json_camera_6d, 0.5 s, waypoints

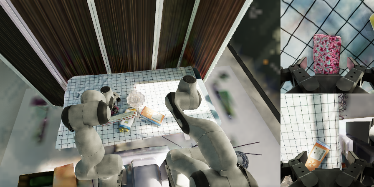R 256 106 1049, 0 55 83, 4 83 -55, 85. L -249 148 1352, 1 55 84, 70 59 -40, 85. Camera 1241, -1 -54 -84
{"right": {"position": [0.256, 0.106, 1.049], "rotation": [0.999, -0.036, 0.025, 0.044, 0.832, -0.553], "gripper": 0.085}, "left": {"position": [-0.249, 0.148, 1.352], "rotation": [0.712, -0.592, 0.377, 0.702, 0.592, -0.396], "gripper": 0.085}}

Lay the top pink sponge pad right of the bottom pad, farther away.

{"right": {"position": [0.256, 0.106, 1.049], "rotation": [0.999, -0.036, 0.025, 0.044, 0.832, -0.553], "gripper": 0.085}, "left": {"position": [-0.249, 0.147, 1.352], "rotation": [0.714, -0.590, 0.376, 0.700, 0.595, -0.396], "gripper": 0.045}}
